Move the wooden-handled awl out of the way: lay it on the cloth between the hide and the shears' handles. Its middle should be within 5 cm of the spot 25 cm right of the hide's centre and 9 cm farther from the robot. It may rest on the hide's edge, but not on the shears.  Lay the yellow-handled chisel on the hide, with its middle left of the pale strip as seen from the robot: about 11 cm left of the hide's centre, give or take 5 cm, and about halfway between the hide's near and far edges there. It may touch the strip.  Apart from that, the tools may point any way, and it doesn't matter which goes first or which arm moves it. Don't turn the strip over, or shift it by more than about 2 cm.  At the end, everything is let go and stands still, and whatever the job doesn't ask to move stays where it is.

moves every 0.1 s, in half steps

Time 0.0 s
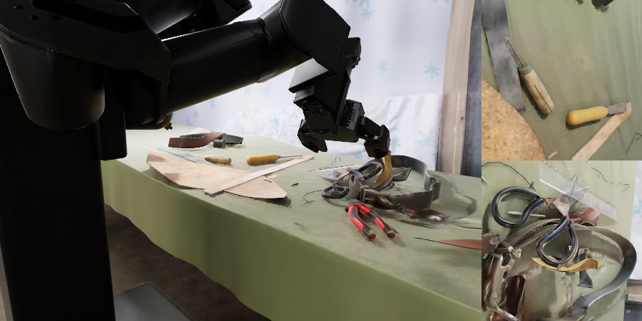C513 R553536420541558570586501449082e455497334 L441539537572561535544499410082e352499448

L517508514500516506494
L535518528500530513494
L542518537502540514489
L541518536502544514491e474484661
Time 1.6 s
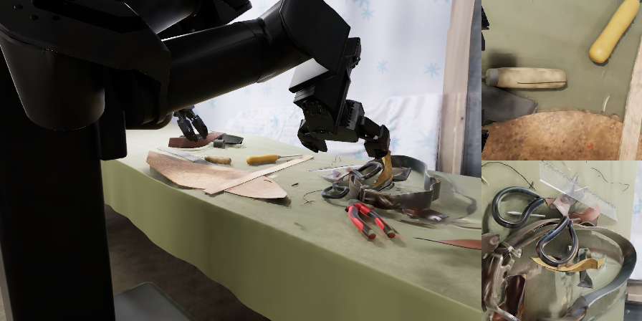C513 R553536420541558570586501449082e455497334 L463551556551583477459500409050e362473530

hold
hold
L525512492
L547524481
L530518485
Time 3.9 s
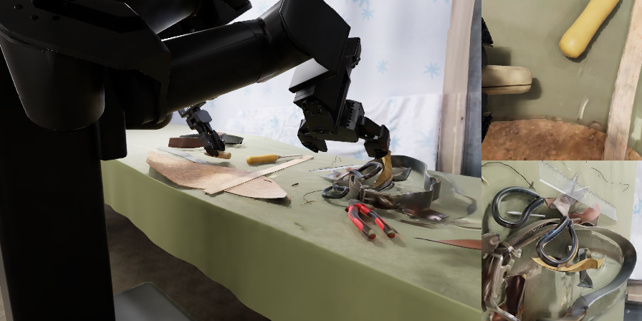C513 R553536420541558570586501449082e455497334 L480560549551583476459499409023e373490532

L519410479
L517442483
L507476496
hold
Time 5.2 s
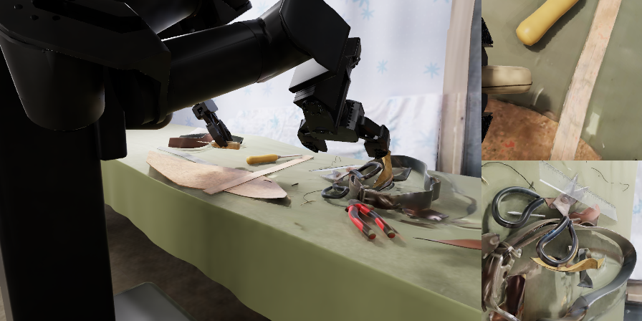C513 R553536420541558570586501449082e455497334 L489552536554582484471501404023e379498529

L565498395495472491490
L566496399497470490490
L561496406497470490490
L557496412497472490490
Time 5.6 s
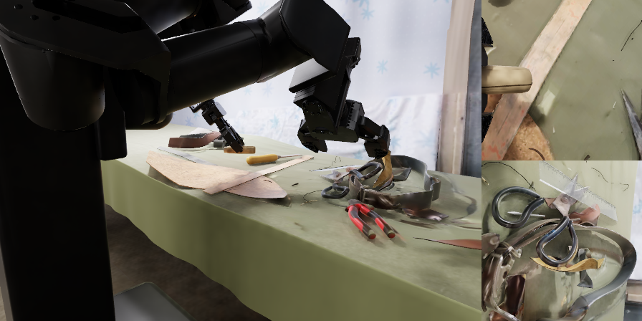C513 R553536420541558570586501449082e455497334 L501552518561579496491501400023e393517517

L555496419498468491490e564546451
L560496404496464493490e575556431
L567498388495460497490e599566397
L572498375496454501490e609564378
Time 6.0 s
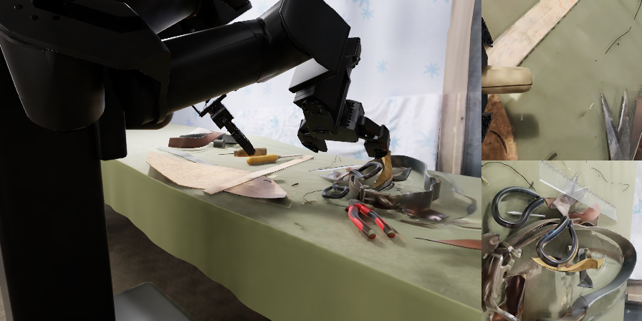C513 R553536420541558570586501449082e455497334 L509552508564577508510502401023e403524508

L573502370494456505490e612552381
L572504368493458511490e609536391
L570512372490464513490e601522406
L567516385492472512490e584514395
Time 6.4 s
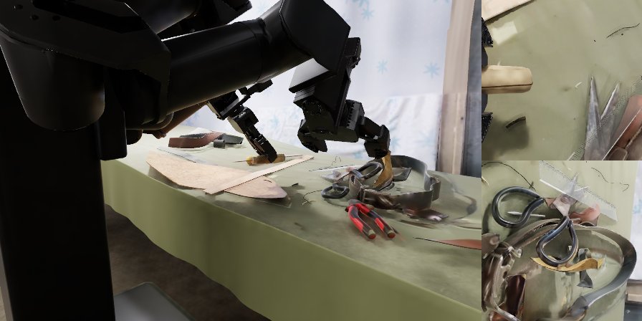C513 R553536420541558570586501449082e455497334 L522554489556580522536501407023e420530491

L564522411494480508490
L557530431494478508490e546494474
L557536446500484506490
L558536451503492503490
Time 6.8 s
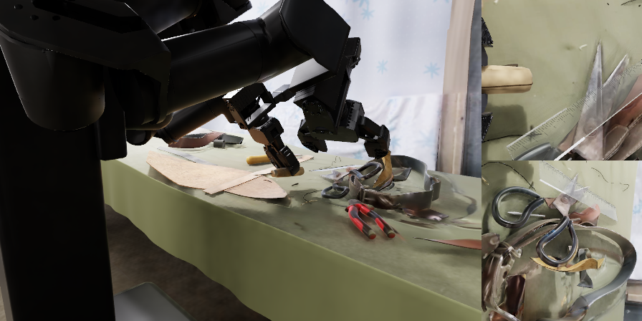C513 R553536420541558570586501449082e455497334 L534560475549583527549499413023e431529484

L550530466
L537526476e537482531
L527520485
L519518492
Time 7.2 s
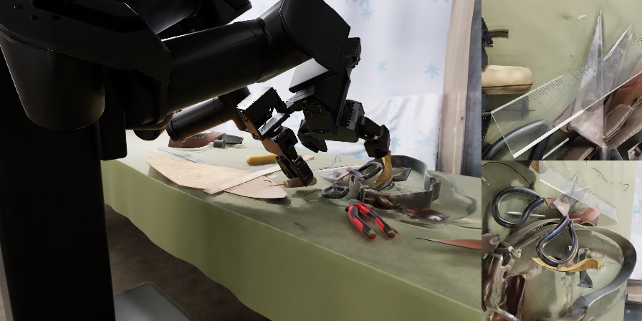C513 R553536420541558570586501449082e455497334 L541565471549583528549500413023e437526489

L513514494
L510510494e515488521
L507504496e513490521
L504502502
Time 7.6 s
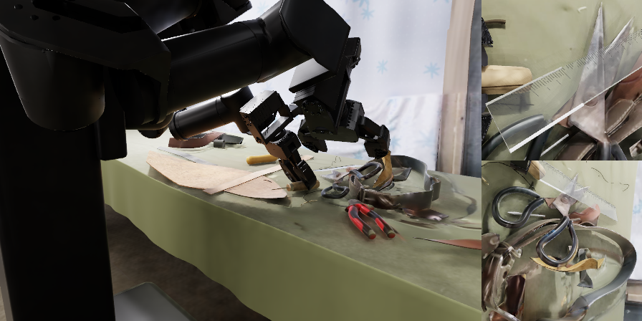C513 R553536420541558570586501449082e455497334 L542567470549583528549500413023e439525491

hold
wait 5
L500500500500500500519
L500500500500500500519
L500500500500500500517
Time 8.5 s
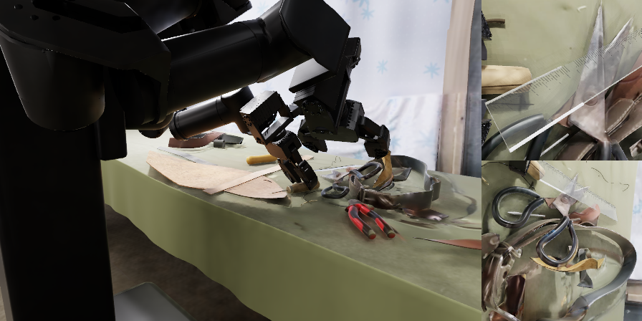C513 R553536420541558570586501449082e455497334 L542567470549583528549500413036e439525491

L500500500500500500508
hold
hold
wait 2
L486474493502506499500
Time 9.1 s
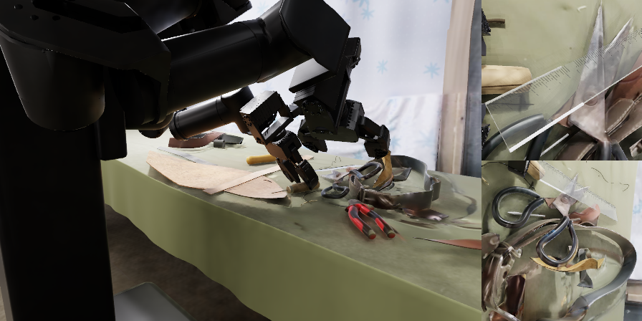C513 R553536420541558570586501449082e455497334 L542566470549583528549500413041e438525492

L471450488502514496500
L456430504502526493500
L444424527503534492500e457482594
L451448578503524492500e444470613
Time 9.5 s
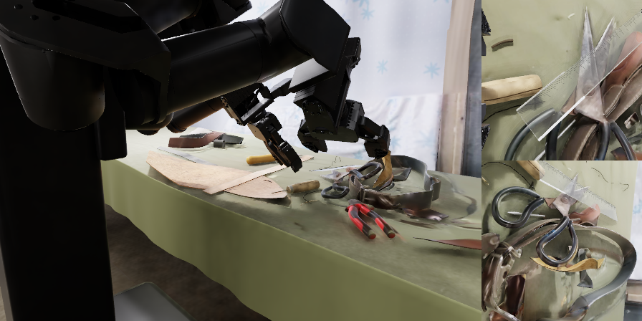C513 R553536420541558570586501449082e455497334 L533554472557580518532499405041e432523503

L461476612505514493500
L461492627502500499500
L462490625501492502500
L462490625500488503505
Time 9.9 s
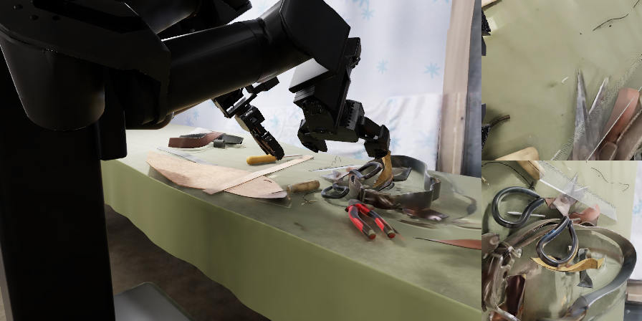C513 R553536420541558570586501449082e455497334 L524553496557580518531500405042e419517520

L462492625500488503505
L462492625500488503506
L462492625500486503500
L460492626500486503500
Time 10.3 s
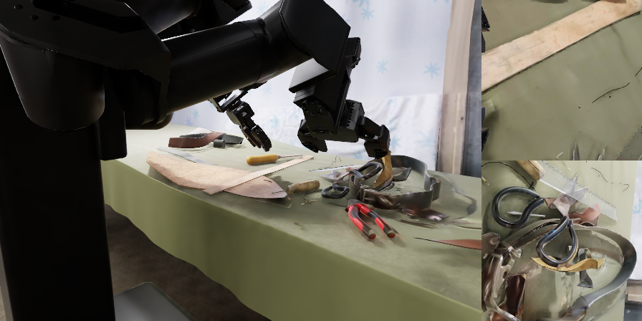C513 R553536420541558570586501449082e455497334 L517552520554581522539499408047e408509529

L460492626501486504500
L464494618501488504500
L467494607500490503500
L472494584498494501500
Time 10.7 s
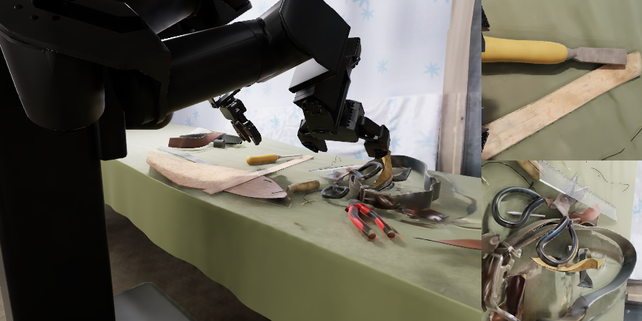C513 R553536420541558570586501449082e455497334 L510551542550583525545500411048e401503534

L477494569
L488496539e493496501
L496498517e502506496
hold
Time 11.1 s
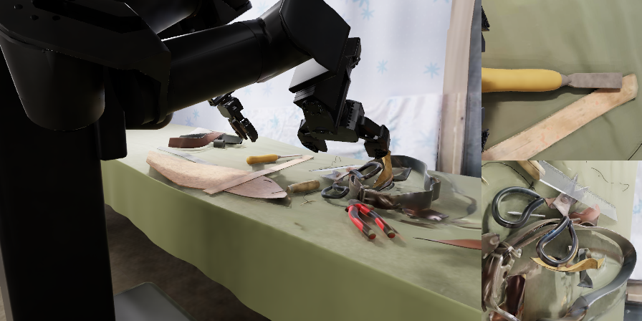C513 R553536420541558570586501449082e455497334 L508550548550583525546500411048e400501535

hold
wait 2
L522518510
L545534522
L556546526
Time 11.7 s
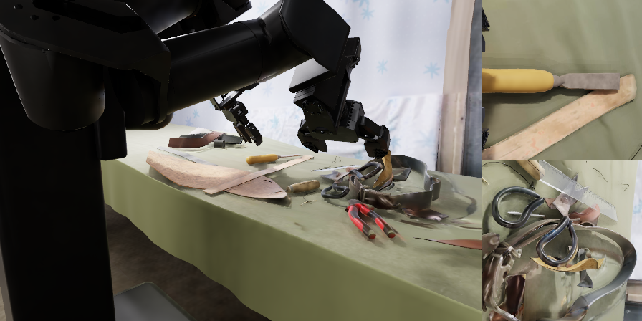C513 R553536420541558570586501449082e455497334 L514555552550583525546500411048e405503534

L560550528
L547548521
L532542512
L518534509
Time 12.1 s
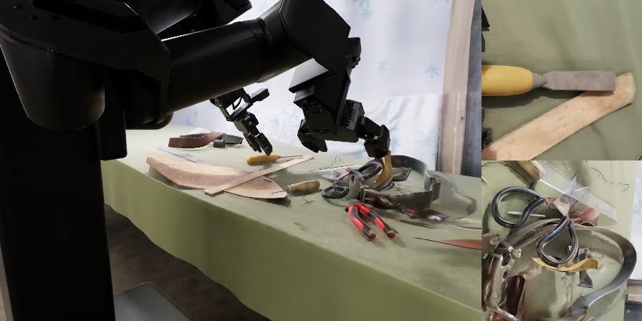C513 R553536420541558570586501449082e455497334 L522564556550583525546500411048e412504533

L512530505
L510520502
L506516500
L506506500500500500460
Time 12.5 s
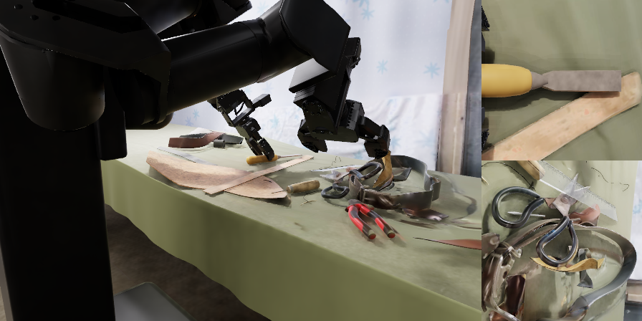C513 R553536420541558570586501449082e455497334 L523568556550583526546500411044e414505532

L503502500500500500460
L502500499500500500460
L500500500500500500471
L502500499500500500471
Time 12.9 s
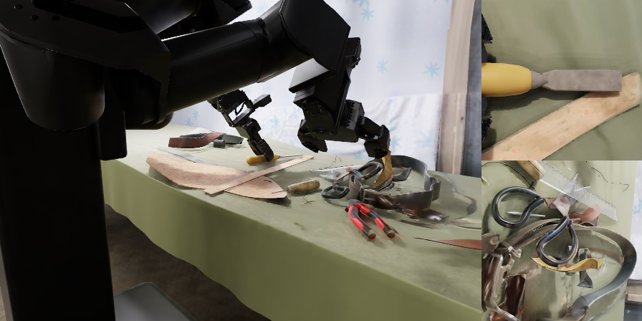C513 R553536420541558570586501449082e455497334 L523568556550583526546500411029e414505533

L502500499500500500471
L502470499
L500440500
L495410494e498496504
L481404490e491498502
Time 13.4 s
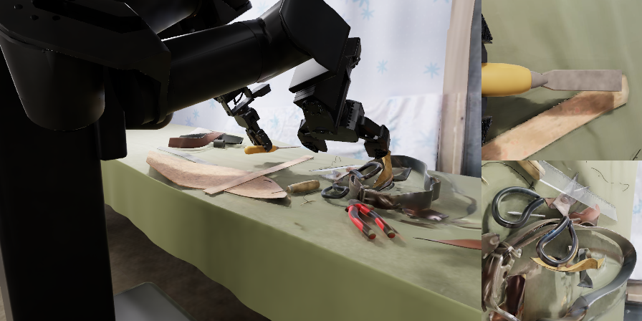C513 R553536420541558570586501449082e455497334 L521557555548584526547501411029e415504533

L490442488
L499478496
hold
hold
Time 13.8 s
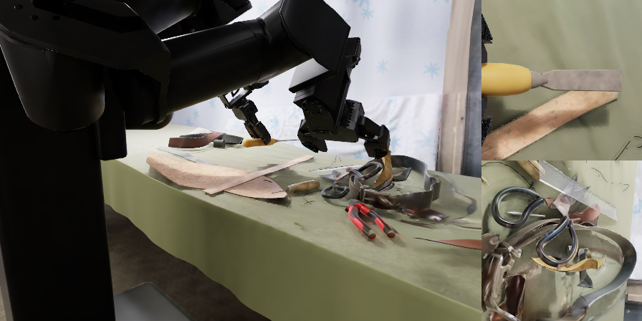C513 R553536420541558570586501449082e455497334 L520552554549583526546500411029e413504533

L500496500
L500496500
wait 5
L474500482500498500490
L449500465498494501490
L421506444498490504490
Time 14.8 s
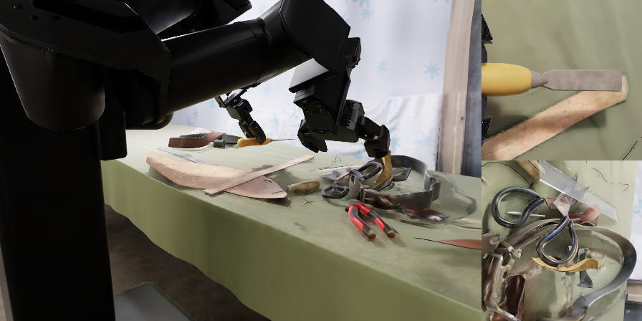C513 R553536420541558570586501449082e455497334 L513552550548583527549500413029e407506532

L407506434498488504490
L401508427495488504490
L398508427495486504490
L397508428495484504490
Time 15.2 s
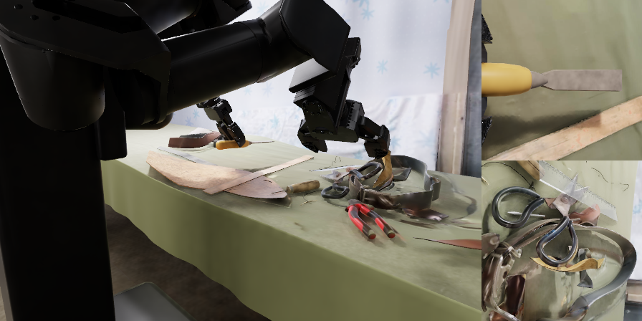C513 R553536420541558570586501449082e455497334 L494552536543585531558500419029e389508526

L397508425495484507490
L395508426495486507490
L397506425494486505490
L396510431497486505490e403448472
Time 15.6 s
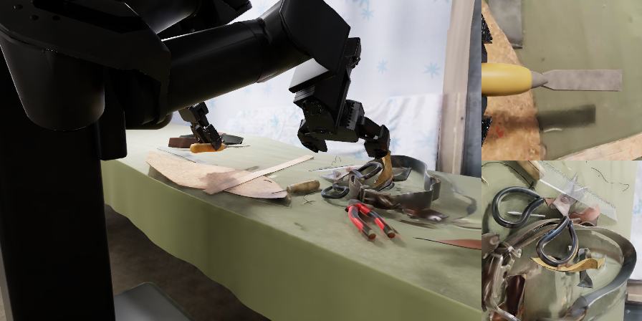C513 R553536420541558570586501449082e455497334 L474552522537587533567499426029e371504519

L399514431497488505490e407438474
L414530439497492505490
L429542447497494505490
L450546466
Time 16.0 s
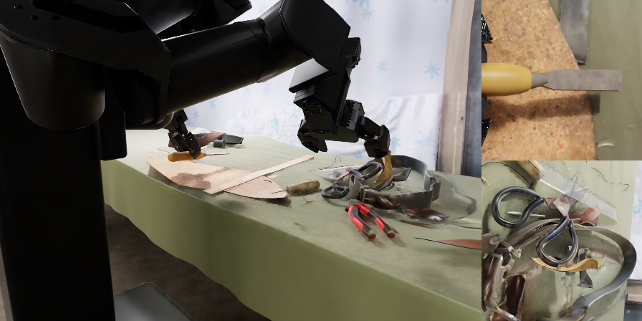C513 R553536420541558570586501449082e455497334 L459558512533588534571500430029e357496513

L469544476
L482536489
L488530492
L493522495
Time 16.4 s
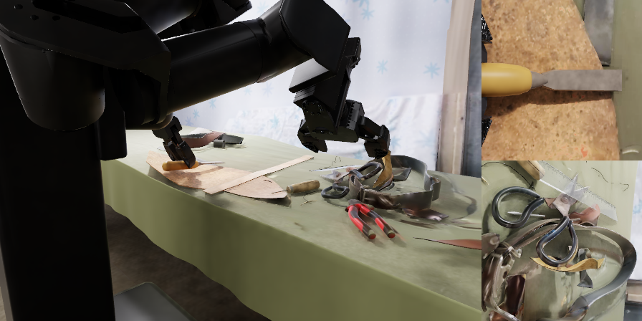C513 R553536420541558570586501449082e455497334 L456564510533588534571500430029e354495509

L495518497
L497512497
L496506498
hold
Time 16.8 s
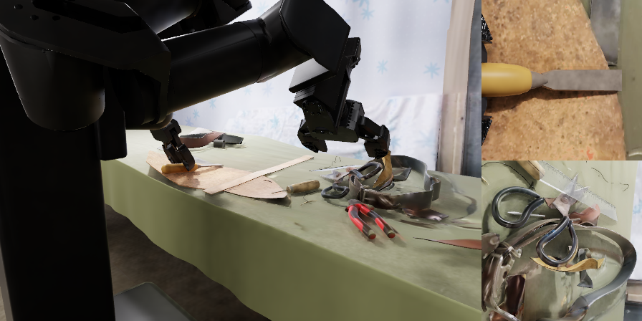C513 R553536420541558570586501449082e455497334 L455565509532589533571500430029e353495508

hold
hold
hold
L500500500502500499519
L500500500500500500519
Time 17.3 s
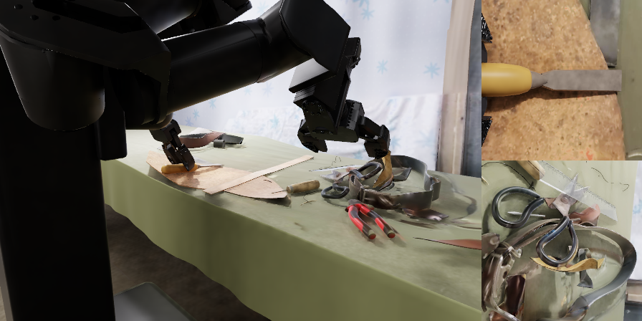C513 R553536420541558570586501449082e455497334 L455565510533588534572500430034e353495508

L500500497500500500517
L500502500500500500508
hold
hold
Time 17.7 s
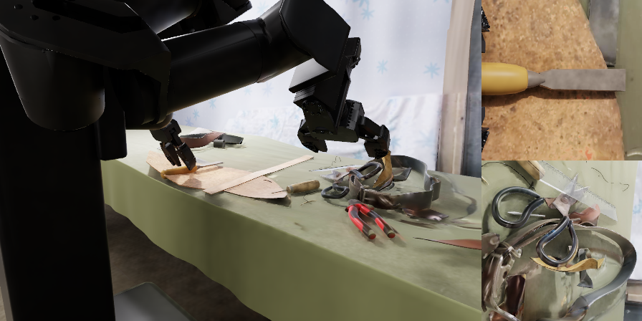C513 R553536420541558570586501449082e455497334 L455565510533588534571500430047e354495509

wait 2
L505474506
L512446514
L532426547505508496500
L540426571506514495500
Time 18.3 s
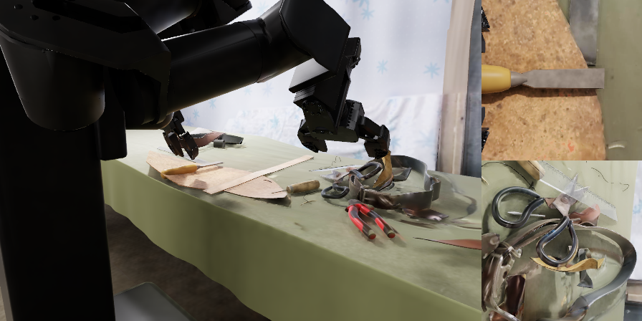C513 R553536420541558570586501449082e455497334 L458556514534589532569499428047e356491515

L543446594508516494500
L542468601508518494500
L531482589507514496500
L524486571506508498500
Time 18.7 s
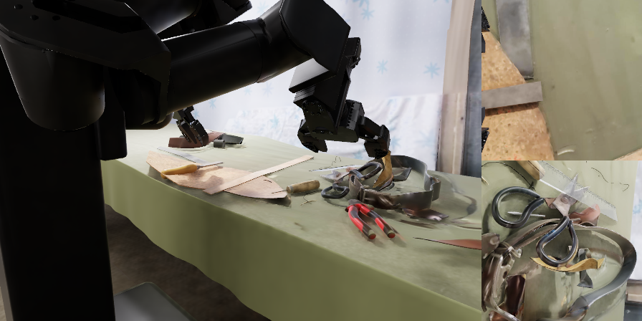C513 R553536420541558570586501449082e455497334 L466550531541586530561499421047e359481525

L513492536
L505496515
hold
hold
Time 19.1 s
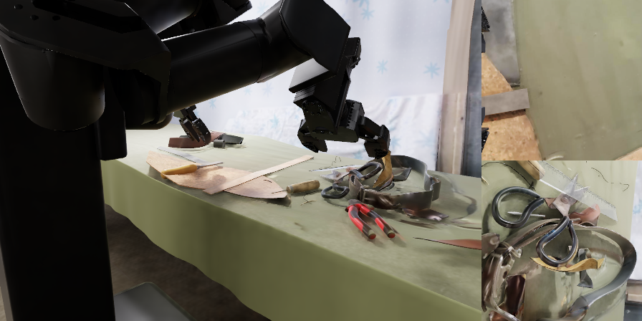C513 R553536420541558570586501449082e455497334 L467549534541586531560500420047e360480526

hold
hold
hold
hold
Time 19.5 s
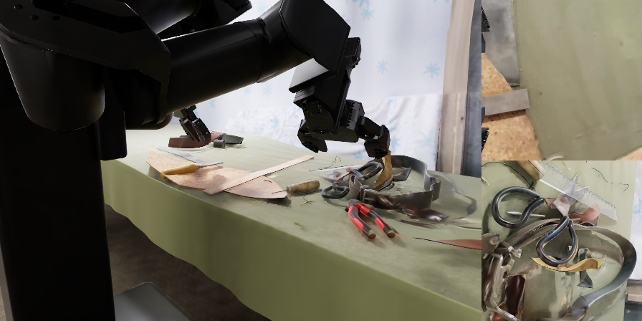C513 R553536420541558570586501449082e455497334 L467549534541586531560500420047e360480527

hold
hold
hold
hold
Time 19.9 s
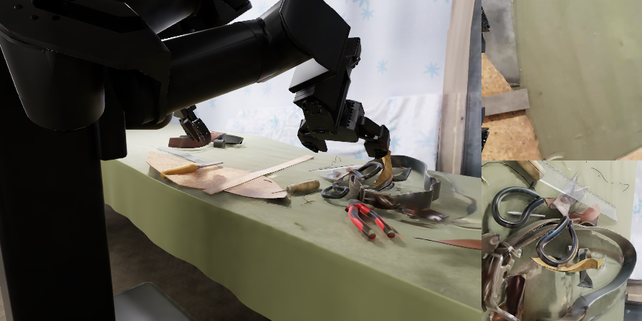C513 R553536420541558570586501449082e455497334 L467549534541586531560500420047e360480527

hold
hold
hold
hold
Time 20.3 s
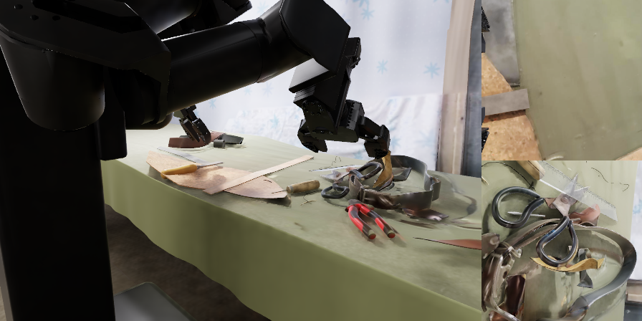C513 R553536420541558570586501449082e455497334 L467549534541586531560500420047e360480527

done
